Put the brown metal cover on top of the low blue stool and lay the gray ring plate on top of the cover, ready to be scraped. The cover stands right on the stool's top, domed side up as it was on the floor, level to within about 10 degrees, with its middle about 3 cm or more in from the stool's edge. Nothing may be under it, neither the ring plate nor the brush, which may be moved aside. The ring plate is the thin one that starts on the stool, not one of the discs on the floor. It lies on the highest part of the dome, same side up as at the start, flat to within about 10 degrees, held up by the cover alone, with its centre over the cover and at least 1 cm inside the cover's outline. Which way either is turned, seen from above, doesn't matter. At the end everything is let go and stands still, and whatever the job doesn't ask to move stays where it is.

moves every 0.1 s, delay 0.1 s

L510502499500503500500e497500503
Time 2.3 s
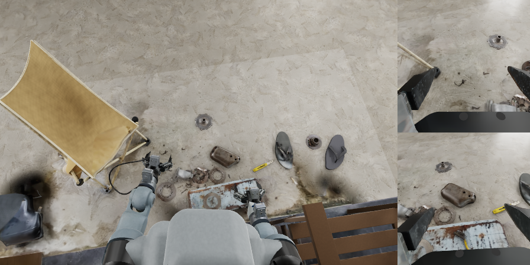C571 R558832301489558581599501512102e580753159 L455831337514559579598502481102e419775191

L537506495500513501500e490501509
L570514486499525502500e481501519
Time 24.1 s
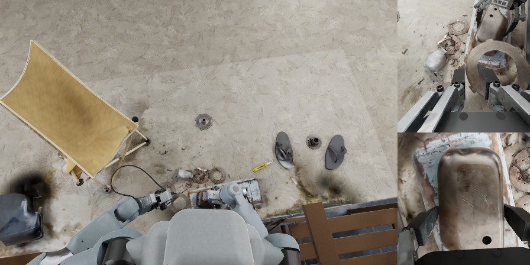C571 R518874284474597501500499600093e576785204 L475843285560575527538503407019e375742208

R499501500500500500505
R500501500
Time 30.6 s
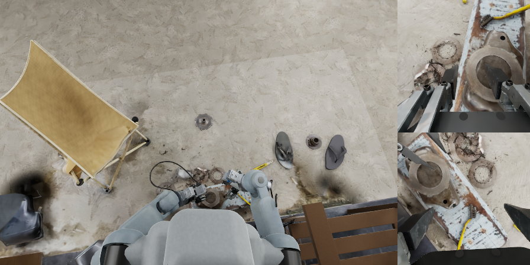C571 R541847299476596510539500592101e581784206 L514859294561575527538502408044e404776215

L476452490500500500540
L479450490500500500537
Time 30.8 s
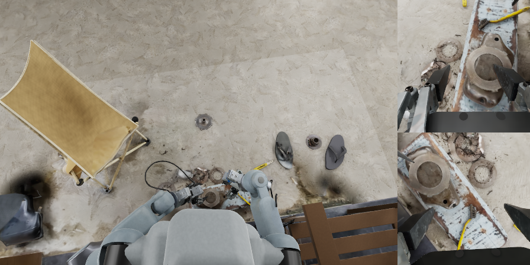C571 R541847299476596510539500592101e581784206 L509851292561575527538502408070e398772213

L488469494501501500527
L497488498501501500513
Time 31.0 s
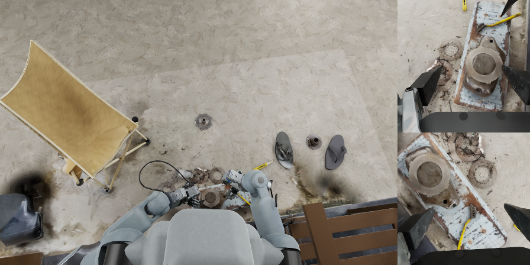C571 R541847299476596510539500592101e581784206 L505843290560575527538502408094e394768212

hold
hold
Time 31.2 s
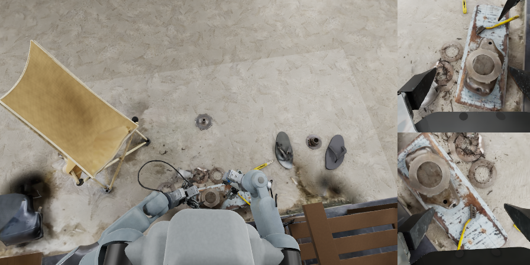C571 R541847299476596510539500592101e581784206 L505841290561575527538503408101e393767211

hold
hold
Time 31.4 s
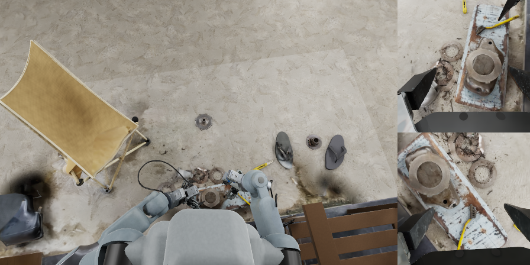C571 R541847299476596510539500592101e581784206 L505841290561575527538503408101e393767211

hold
hold
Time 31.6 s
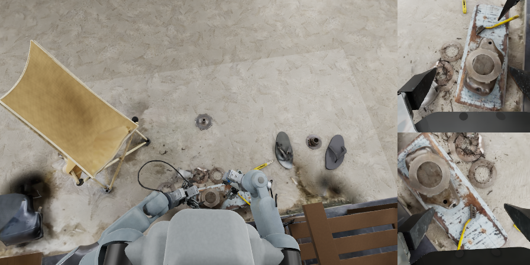C571 R541847299476596510539500592101e581784206 L505841290561575527538503408101e393767211

hold
hold
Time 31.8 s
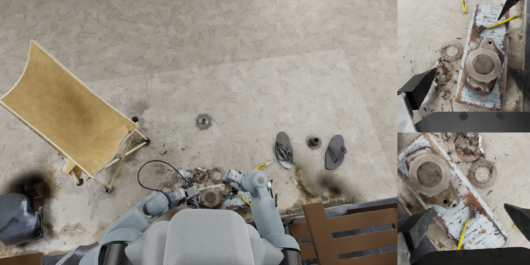C571 R541847299476596510539500592101e581784206 L505841290561575527538503408101e393767211

hold
hold
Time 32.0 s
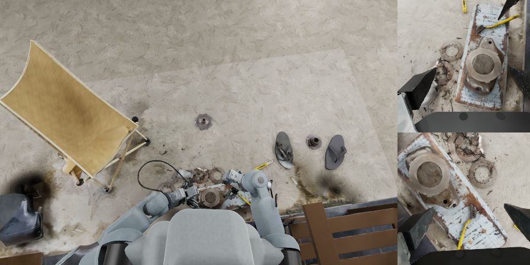C571 R541847299476596510539500592101e581784206 L505841290561575527538503408101e393767211

hold
hold
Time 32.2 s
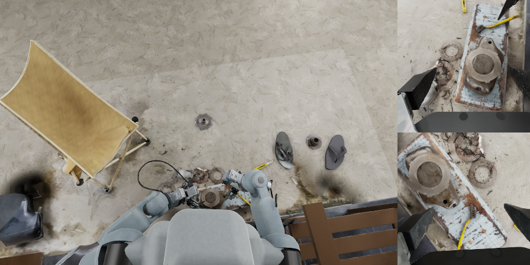C571 R541847299476596510539500592101e581784206 L505841290561575527538503408101e393767211

hold
hold
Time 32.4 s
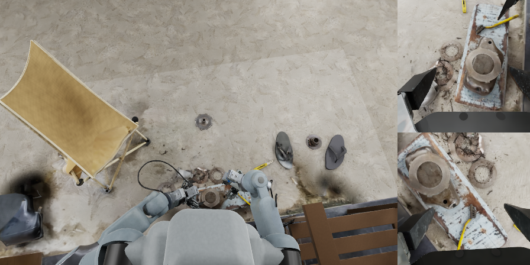C571 R541847299476596510539500592101e581784206 L505841290561575527538503408101e393767211

done
